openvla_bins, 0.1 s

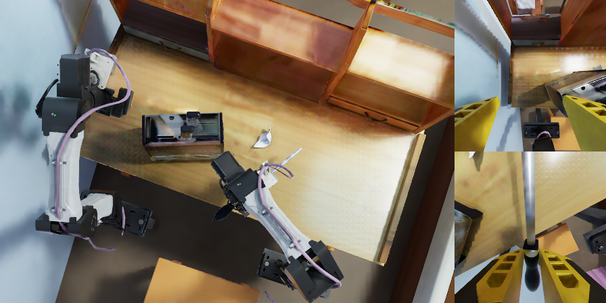R 39 124 1399, -1 18 98, 62 77 -14, 21. L -289 -149 1227, 14 -31 94, 95 31 -4, 94. Camera 1507, 0 -18 -98

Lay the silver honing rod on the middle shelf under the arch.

130 126 127 128 131 123 0 128 128 128 128 128 128 255
